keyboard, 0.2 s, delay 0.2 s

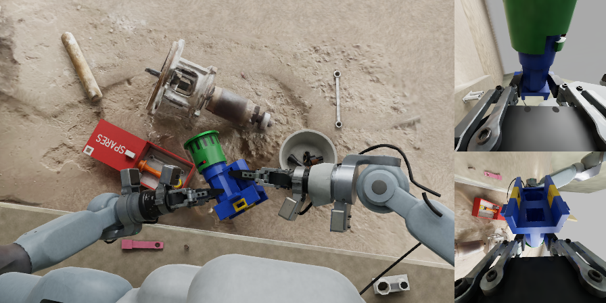R 20 1069 181, -92 37 16, -39 -92 -12, 34. L -8 1085 147, 91 -40 12, -39 -91 -12, 44. Camera 1551, 0 98 21, 100 0 0

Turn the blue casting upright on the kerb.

R> f1 s1 x34 L> r1 z22
